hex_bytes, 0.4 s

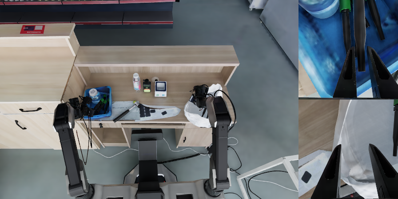R 309 1005 648, 11 81 57, 88 20 -44, 34. L -419 1056 614, 29 75 60, 91 -1 -42, 15. Camera 1153, -1 83 55, 100 2 0

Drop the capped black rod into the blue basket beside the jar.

8FAB5FA28678809711ACD7CA81483E8087EE7F3939
